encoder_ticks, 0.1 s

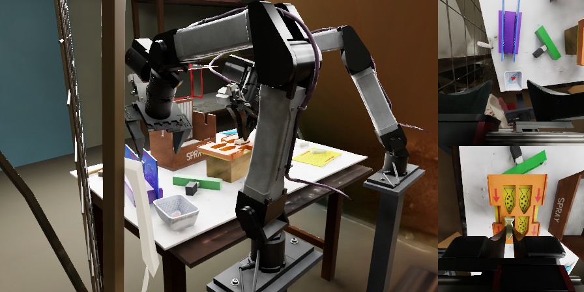R joints 36 119 107 -59 -25 -54, 343 -6 122, -2 51 -86, 100 7 2, 14. L joints 5 80 69 -50 9 16, 315 321 163, 49 -11 -87, -22 -97 0, 85. Camera -345 777 427, 68 -67 -31, -71 -71 -1
2453,3402,3261,1372,1760,1429,14,2104,2963,2838,1476,2147,2227,85

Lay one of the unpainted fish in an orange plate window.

2452,3402,3254,1379,1758,1429,10,2104,2963,2838,1476,2147,2227,84
